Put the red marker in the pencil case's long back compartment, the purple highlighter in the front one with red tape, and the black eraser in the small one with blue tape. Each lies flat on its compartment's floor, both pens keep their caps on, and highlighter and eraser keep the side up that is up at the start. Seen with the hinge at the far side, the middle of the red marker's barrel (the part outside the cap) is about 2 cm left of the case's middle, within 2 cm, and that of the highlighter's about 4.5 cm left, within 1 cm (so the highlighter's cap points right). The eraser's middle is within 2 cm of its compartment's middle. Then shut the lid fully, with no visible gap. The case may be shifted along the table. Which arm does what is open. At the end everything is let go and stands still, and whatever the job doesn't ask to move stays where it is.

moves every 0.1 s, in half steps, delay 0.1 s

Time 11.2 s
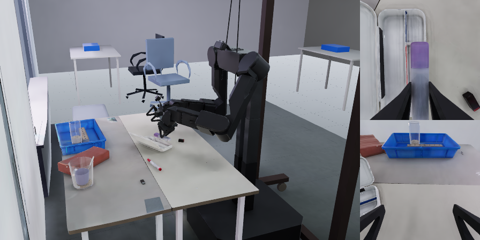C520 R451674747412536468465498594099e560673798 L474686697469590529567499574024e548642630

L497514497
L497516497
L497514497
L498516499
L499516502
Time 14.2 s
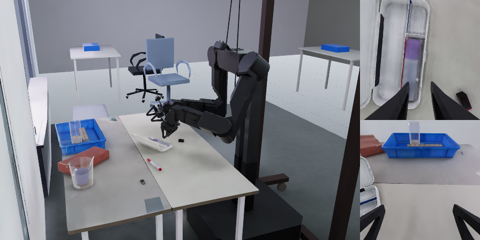C520 R451674747412536468465498594099e560673798 L479685697467592522555500584033e552646632

L565458538505476504508e519522511
L564464540505476504505e512518515
L570470548503482503500
L567482545506482502500
L562492546506486500500
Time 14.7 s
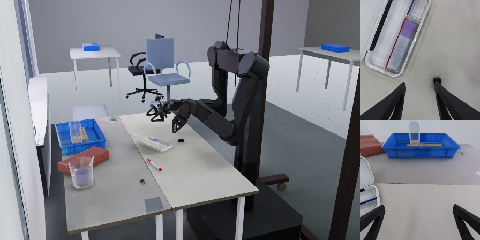C520 R451674747412536468465498594099e560673798 L493678701460591511530502595043e557652636

L548494532504488499500e493506514
L534502525504492499500e486494503
L518506515501498504500
L509506505501496504500
L512508507e491492497
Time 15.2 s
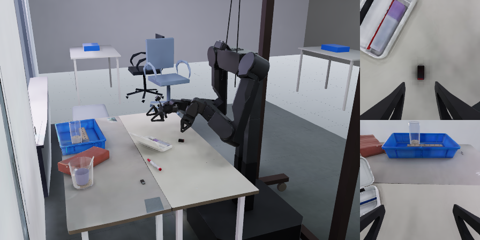C520 R451674747412536468465498594099e560673798 L502680707459591508520500598043e557655640

L512514507e486488493
L506512502
L495508492
L499514491
L501514490e482482485
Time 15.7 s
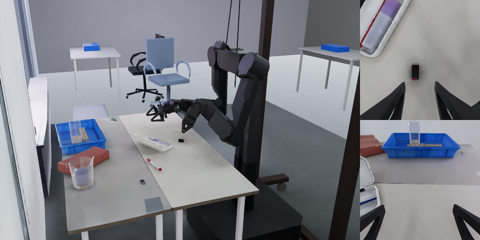C520 R451674747412536468465498594099e560673798 L504682709458590510520498598043e556655640

L502512488e479480486
L495506483494500498500
L493502485
L495502485
L494502487
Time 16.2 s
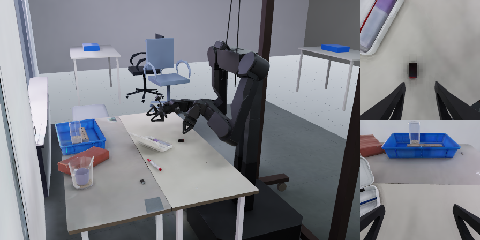C520 R451674747412536468465498594099e560673798 L505683710459591510521498598043e554653639

L496502488
L496502492
L499500496
hold
hold
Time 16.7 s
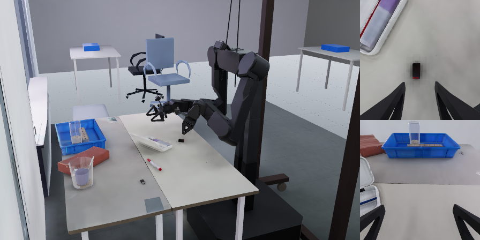C520 R451674747412536468465498594099e560673798 L504684708460591509520499598043e554652638

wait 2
L492516497500502500500
L488532493499506502500
L491530488
L499532491e498494493
L501532503e494496498
L500532500
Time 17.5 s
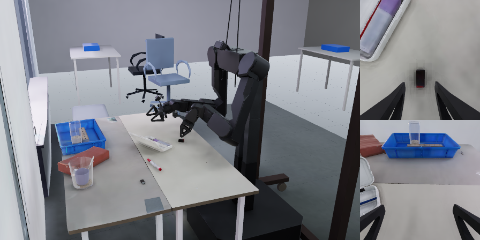C520 R451674747412536468465498594099e560673798 L501688707458590511521498598043e555652637

L499526497499504497500
L502518501
L503516499
L503518503
L505522504
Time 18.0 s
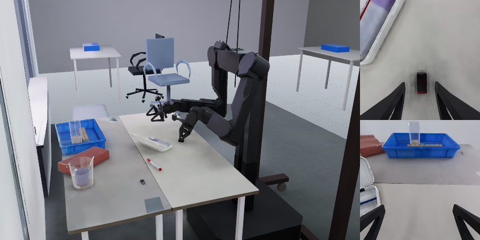C520 R451674747412536468465498594099e560673798 L500692707459590511523499597043e555651637

L504522506
L506522506e496502505
L508516507e496502505
L506508506
L504504506
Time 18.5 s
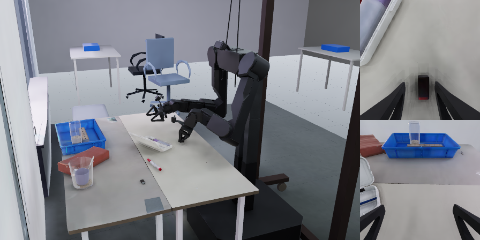C520 R451674747412536468465498594099e560673798 L500695707459591511522498597043e555652637

L506504506
L504504506
L504504506
L504504506498500499465
L504502506500500500465
L501502504499502502478
L501500503500500500494
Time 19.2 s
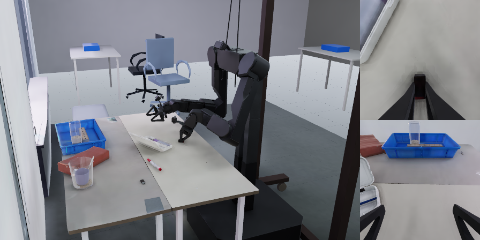C520 R451674747412536468465498594099e560673798 L500696707460591510522499597014e555652637

L499500502500500500494
L499498502500500500494
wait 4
L499486504
L497474501
L483460507501508503490
L467446509502514505490
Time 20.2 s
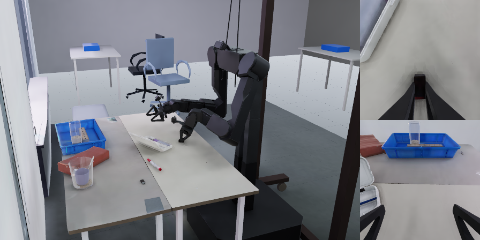C520 R451674747412536468465498594099e560673798 L500695706461592509522500598014e553651637

L449446511503516503490
L442452513504520501490
L429456508503518503490
L424466498499516502490
L426474499500516500490e450452497
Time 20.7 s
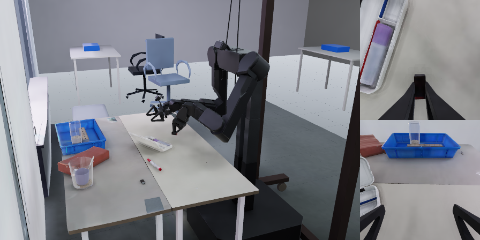C520 R451674747412536468465498594099e560673798 L489685710463591517540499592014e544643636

L425474501500516500490e451452500
L423476496497516501490
L425480501500516500490
L422482499500514500490
L420482497500514500490
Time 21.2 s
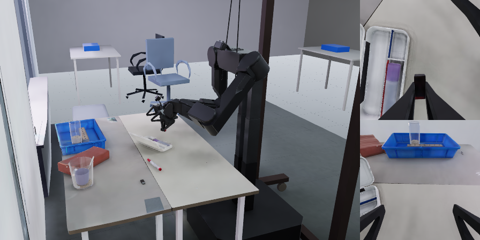C520 R451674747412536468465498594099e560673798 L473680712466591524557499582014e533633637

L447488494
L452494491500504500490
L458498500503510499490
L449494499501508498490
L459500496
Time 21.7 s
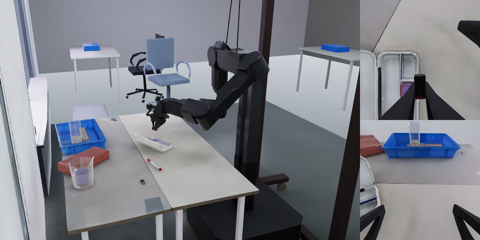C520 R451674747412536468465498594099e560673798 L461679713469591528566500575014e527627640

L472510496501502498490
L484516498
L486510497
L492508499
L496510501
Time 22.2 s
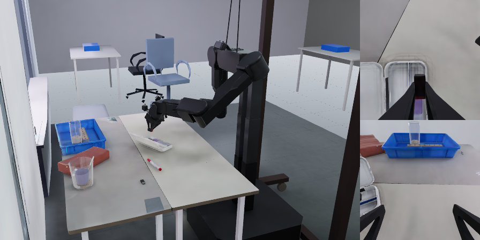C520 R451674747412536468465498594099e560673798 L456682713469591528567500574014e524626643

L500512500
L502516501
L502512501
L502508501
L504504501
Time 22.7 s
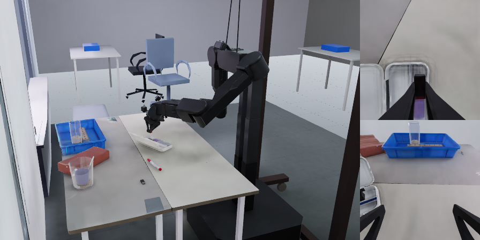C520 R451674747412536468465498594099e560673798 L454683713469591528567500574014e523626644

L506504502
L505504504
L504504501
L504504501
L504504501
L504502501
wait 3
L497512501
L496522501
L496534499
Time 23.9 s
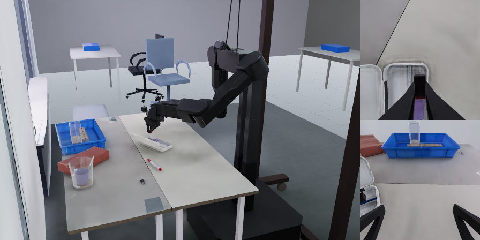C520 R451674747412536468465498594099e560673798 L455684713469590529567499574014e523626644

L496532499
L496524499
L494518498
L497516497
L499518497
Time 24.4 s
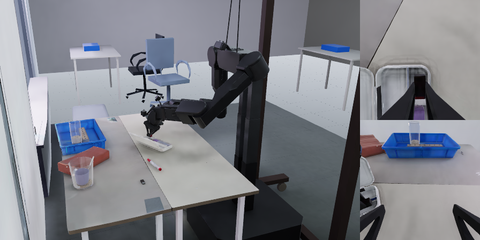C520 R451674747412536468465498594099e560673798 L454690714470591530567498574014e523628646

L499512497
L497512497
L497514497
L497514497
L499510497
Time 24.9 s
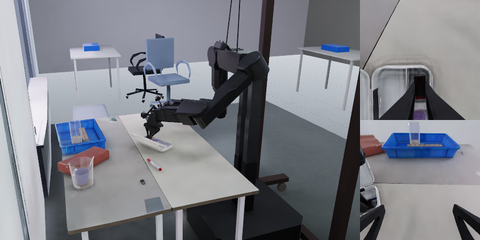C520 R451674747412536468465498594099e560673798 L454693713470591530567498575014e523629647

L496502499
L496500499
L496500499
L498500499499502502514
L498498499499502502505
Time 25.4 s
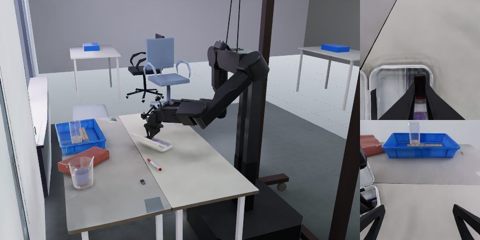C520 R451674747412536468465498594099e560673798 L454694713470591529567498574015e523629647

hold
hold
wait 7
L501492498
L500482500
L501470498
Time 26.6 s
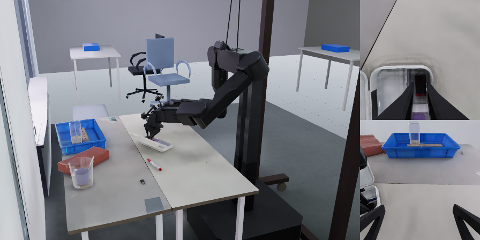C520 R451674747412536468465498594099e560673798 L454694713470591529567499574019e524629647

L499456504
L508448488
L518446473504502501500
L529446460506504502505
L530444453505506504505
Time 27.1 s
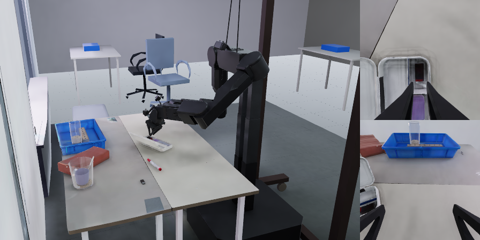C520 R451674747412536468465498594099e560673798 L458687710471591528568500573019e525627642

L534446453506508502507
L531448449504506501505
L528452444504506501506
L527454444504506501500e544486443
L522460438503504503506e545488446
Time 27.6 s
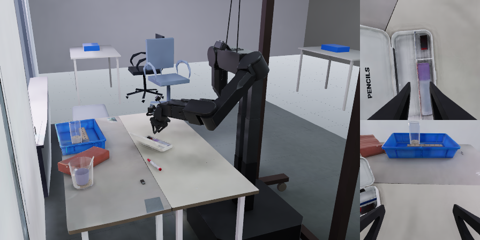C520 R451674747412536468465498594099e560673798 L466679697473591530573499569028e534623627

L520464439505504504500
L526474435502506501506
L520472433
L512468430504502501508
L510468429504504501507
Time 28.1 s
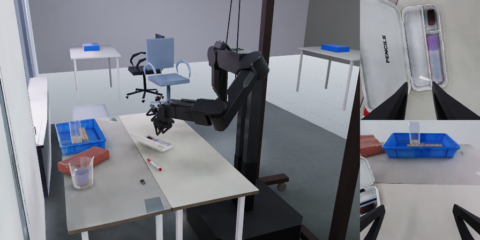C520 R451674747412536468465498594099e560673798 L472675681475592531576499565036e543618616

L506476425503504503500
L502480422
L499488415500498500500e533484474
L496490411500500500500e530486477
L491494414
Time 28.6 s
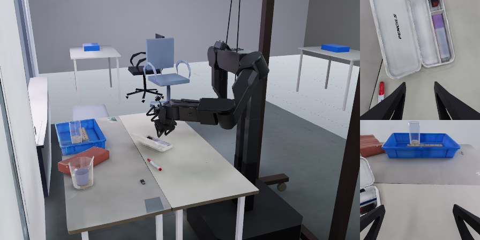C520 R451674747412536468465498594099e560673798 L475671666476591535581499558041e550613609

L494502411500498500500
L488500409
L483502407497498501500
L481510410500498500500
L477514409500496500500
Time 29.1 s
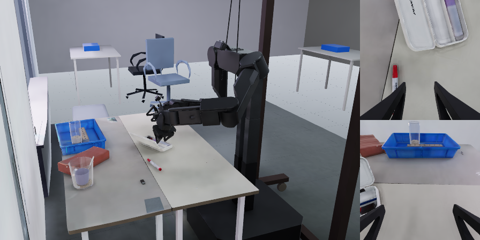C520 R451674747412536468465498594099e560673798 L474673650478590537584498554041e553610607

L476518419498496499500
L474516436498498499500
L474512461
L480516474
L487518478
